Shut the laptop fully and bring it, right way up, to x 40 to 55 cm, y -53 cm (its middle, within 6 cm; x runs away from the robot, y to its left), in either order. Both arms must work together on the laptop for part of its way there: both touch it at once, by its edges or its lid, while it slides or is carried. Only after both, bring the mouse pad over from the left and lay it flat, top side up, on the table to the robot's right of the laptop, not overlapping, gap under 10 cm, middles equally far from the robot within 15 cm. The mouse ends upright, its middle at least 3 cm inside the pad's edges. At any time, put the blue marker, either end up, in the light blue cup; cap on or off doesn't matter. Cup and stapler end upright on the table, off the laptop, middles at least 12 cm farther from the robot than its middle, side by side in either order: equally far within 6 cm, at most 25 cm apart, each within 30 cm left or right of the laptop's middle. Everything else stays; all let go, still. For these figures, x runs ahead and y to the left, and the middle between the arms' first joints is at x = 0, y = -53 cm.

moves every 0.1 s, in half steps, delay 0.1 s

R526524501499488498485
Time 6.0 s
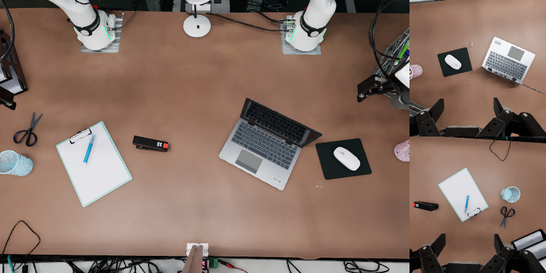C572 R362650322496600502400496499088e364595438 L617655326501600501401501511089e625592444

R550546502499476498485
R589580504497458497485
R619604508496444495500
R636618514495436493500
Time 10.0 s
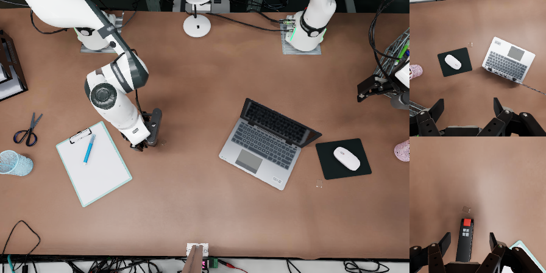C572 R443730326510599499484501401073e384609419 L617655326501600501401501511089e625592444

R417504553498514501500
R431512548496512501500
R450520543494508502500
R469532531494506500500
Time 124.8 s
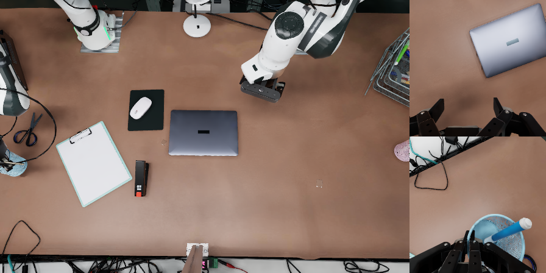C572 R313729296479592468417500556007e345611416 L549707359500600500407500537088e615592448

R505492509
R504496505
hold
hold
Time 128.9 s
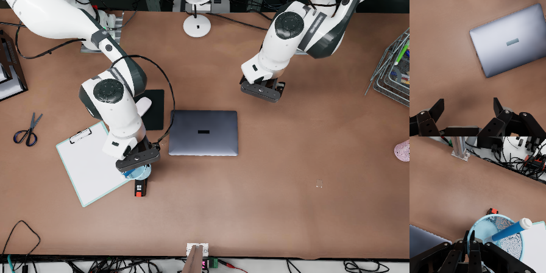C572 R452711295505595470407494464007e381618409 L549707359500600500407500537088e615592448

R604564471497478508493
R568586472497488508493
R530600473496494506493
R510604475496498506493
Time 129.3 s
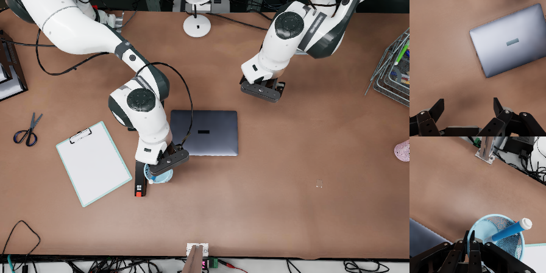C572 R469720294507596472412493453007e390630402 L549707359500600500407500537088e615592448

R501594476493500505493
R500584478491500505493
R505560481491500505493
R507542485491500504493
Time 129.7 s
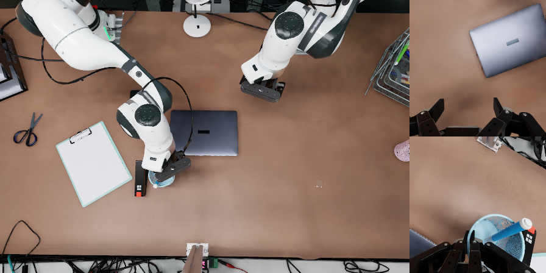C572 R468736293507596474413493452007e391638398 L549707359500600500407500537088e615592448

R509526484491502504493
R507518485491502504493
R505508485491502504493
R505508485491502504493
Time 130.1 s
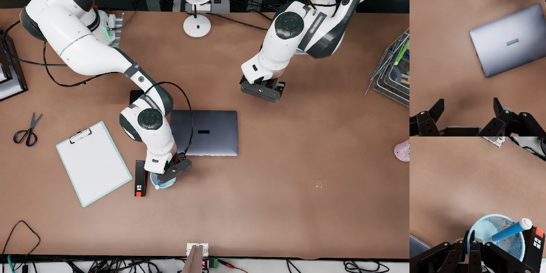C572 R469741293507596474413493451007e392641397 L549707359500600500407500537088e615592448

R505508485491502504493
R505508485491502504493
R505508485491502504493
R503508486491504504493
R504506488493504505493
R502506489493502503493
R501506491
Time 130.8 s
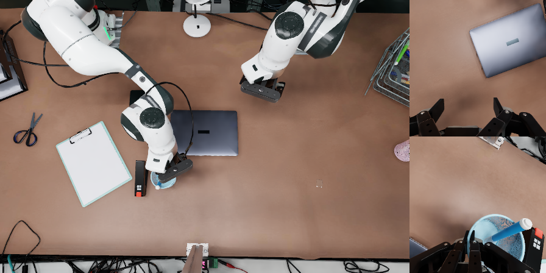C572 R469742292506596472413491452007e393641397 L549707359500600500407500537088e615592448

R500504494
R497502497
R497502497
R496502500501500502527
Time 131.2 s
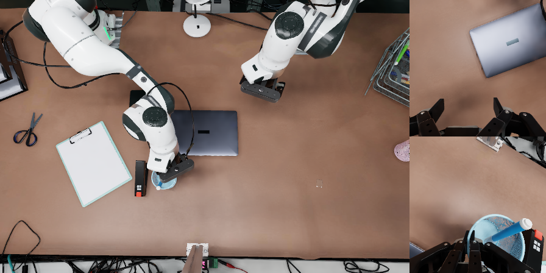C572 R470742291505595470413490452007e393642397 L549707359500600500407500537088e615592448

R496502500503500501527
R496502501503500501527
R499500503502500499518
R504494505502500499506
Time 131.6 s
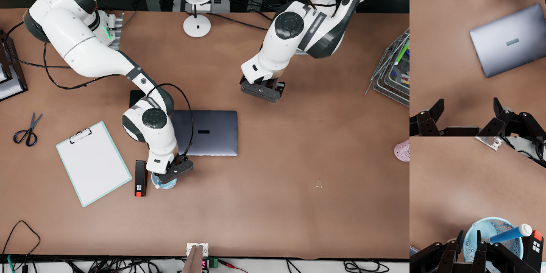C572 R469743290505595470413489453031e393643397 L549707359500600500407500537088e615592448

R504490505
R505488507
R503492507
R502494510
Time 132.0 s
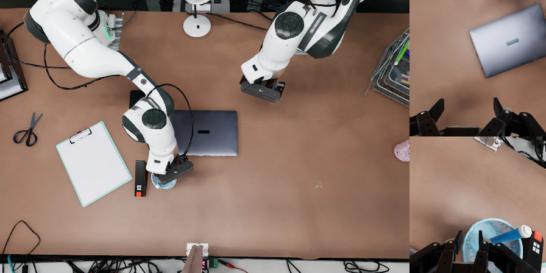C572 R469743290505595469412489453034e393643397 L549707359500600500407500537088e615592448

R499496509
R497496508
R496496506
R496496506
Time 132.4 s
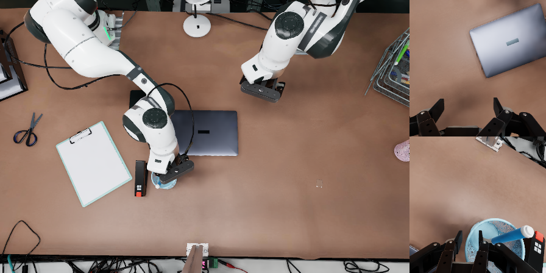C572 R470743290505595470412490453034e393643397 L549707359500600500407500537088e615592448

R495496504
R497466503
R498434505
R494388513
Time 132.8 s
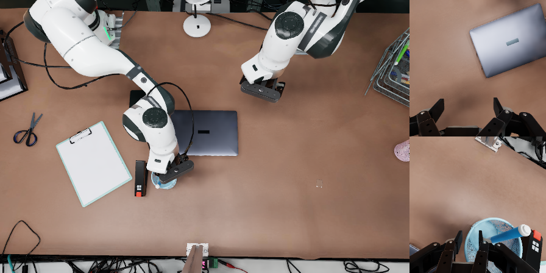C572 R469741290505595470412489453034e393641398 L549707359500600500407500537088e615592448

R489354521
R465360565518500502540
R443382608531498503540
R423410641538498505540
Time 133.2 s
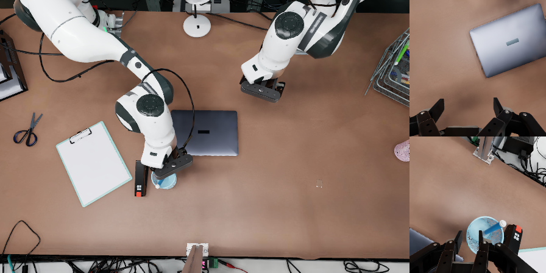C572 R468721293503596472412489454040e391632402 L549707359500600500407500537088e615592448

R414430655540498504540
R417446647537500503530
R424454636533500502518
R441470604524500501506
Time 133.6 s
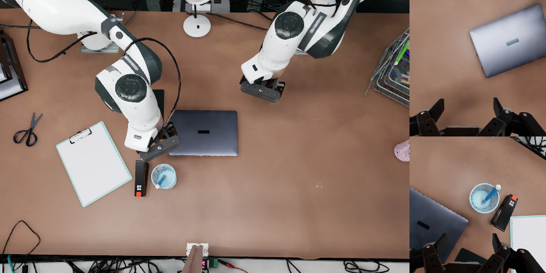C572 R458708313500600491412496452085e383618409 L549707359500600500407500537088e615592448

R458482576517500500500
R477494545512500498500
R490502525507500495500
R498506511504500494500
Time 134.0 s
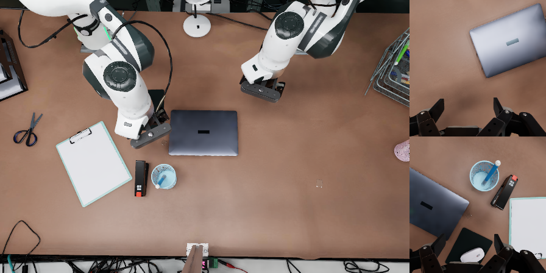C572 R451704323497600499412497452088e379611415 L549707359500600500407500537088e615592448

R500506506504500494500
R501504504503500492500
R501502504503500492500
R501502502502500495500
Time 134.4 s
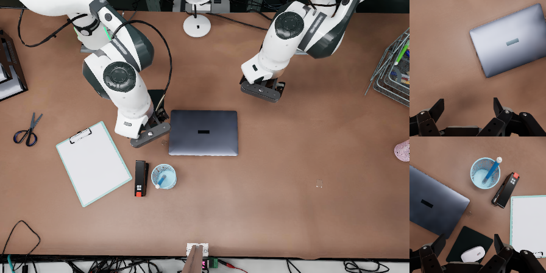C572 R451704325498600500412498452088e379611415 L549707359500600500407500537088e615592448

hold
hold
R504500499
hold
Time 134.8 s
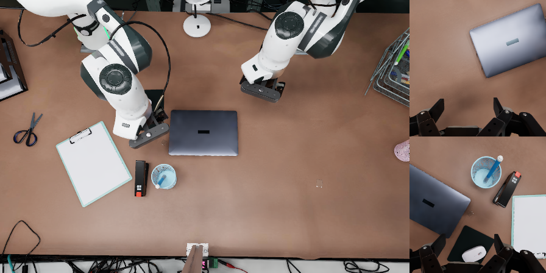C572 R451705325499600501412500452088e379611415 L549707359500600500407500537088e615592448

hold
hold
hold
hold
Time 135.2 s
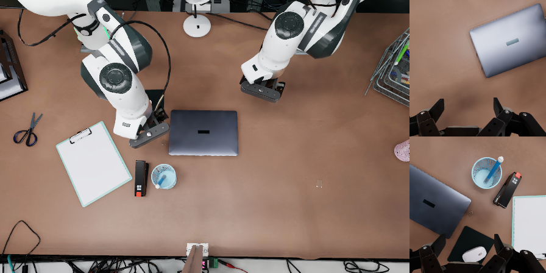C572 R451704325500600501412500452088e379610415 L549707359500600500407500537088e615592448

hold
hold
hold
hold
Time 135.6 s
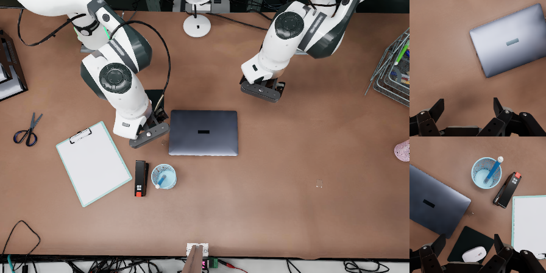C572 R451704325500600501412500452088e378610415 L549707359500600500407500537088e615592448

hold
hold
hold
hold
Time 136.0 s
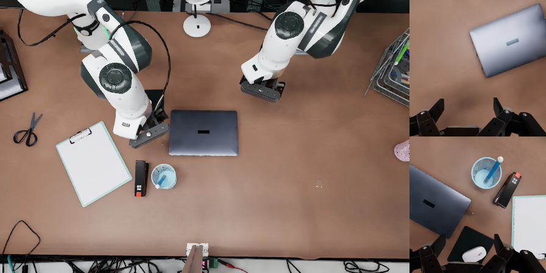C572 R451704325500600501412500452088e378610415 L549707359500600500407500537088e615592448

hold
hold
hold
hold
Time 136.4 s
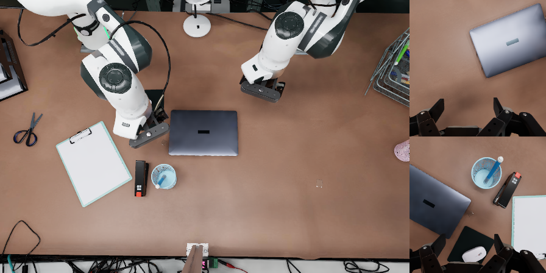C572 R451704325500600501412500452088e378610415 L549707359500600500407500537088e615592448

done
